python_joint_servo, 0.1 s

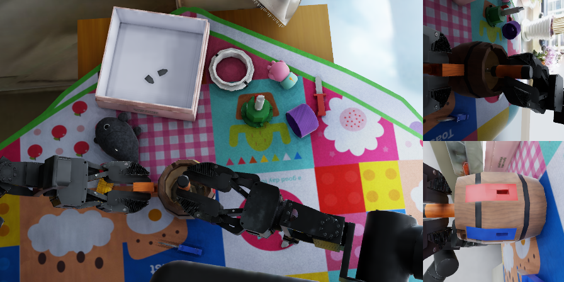R joints -27 -52 84 -109 148 16 6, 303 44 137, 42 88 -23, -90 43 0, 20. L joints -21 55 -56 -82 26 -20 -57, 315 125 67, -8 -88 -47, -100 9 0, 16. Camera 144 16 1115, 23 -2 -97, -9 -100 0
right.servo_j([-0.474, -0.916, 1.464, -1.903, 2.583, 0.275, 0.106])
right.gripper.move(0.020)
left.servo_j([-0.373, 0.952, -0.969, -1.433, 0.449, -0.352, -0.987])
left.gripper.move(0.016)

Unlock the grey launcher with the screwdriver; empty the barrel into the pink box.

right.servo_j([-0.546, -0.911, 1.462, -1.820, 2.540, 0.313, -0.117])
right.gripper.move(0.000)
left.servo_j([-0.372, 0.952, -0.970, -1.431, 0.448, -0.350, -0.986])
left.gripper.move(0.000)
